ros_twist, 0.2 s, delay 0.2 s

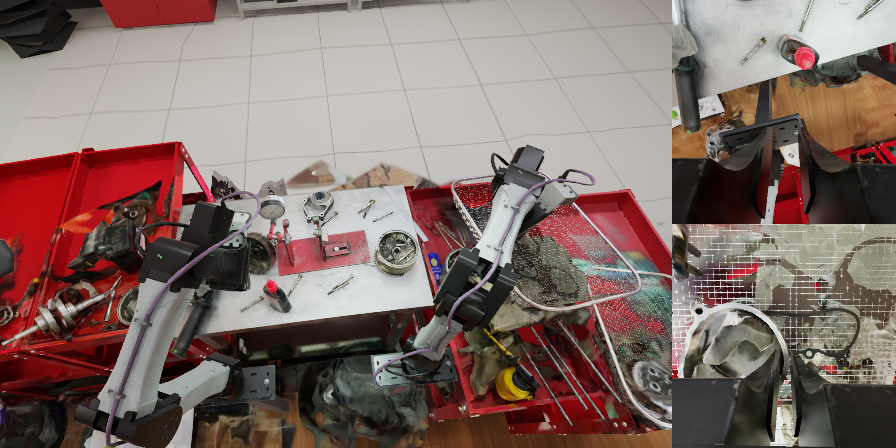R 255 -510 203, -6 -62 -79, -98 -13 17, 9. L 172 153 258, 35 -17 -92, -24 -97 9, 23. Camera -130 -44 974, 51 -2 -86, -9 -100 -3

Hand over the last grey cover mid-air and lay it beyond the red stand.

right_twist: {linear: {x: 0.002, y: 0.001, z: -0.002}, angular: {x: 0.00, y: 0.00, z: 0.00}}
right_gripper: {position: 0.000}
left_twist: {linear: {x: 0.000, y: 0.000, z: 0.000}, angular: {x: 0.00, y: 0.00, z: 0.00}}
left_gripper: {position: 0.023}
